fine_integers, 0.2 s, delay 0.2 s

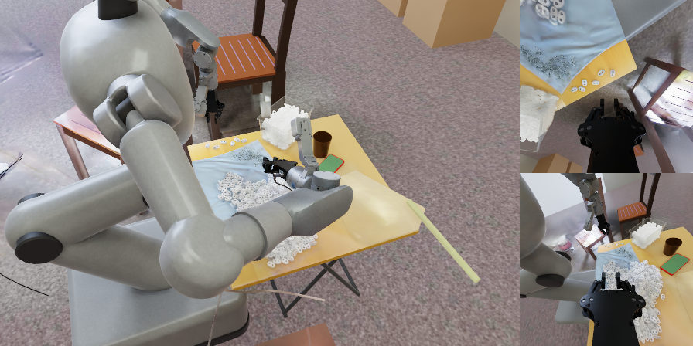R 301 -135 261, -12 90 -41, 96 0 -29, 22. L 240 287 101, -1 -1 -100, -85 52 0, 21. Camera 1 -889 1052, 23 66 -72, 94 -33 0
30069,-13469,26079,-15927,-13167,-7101,2207,23991,28662,10134,15270,-27312,52,2095

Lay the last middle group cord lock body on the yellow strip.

done
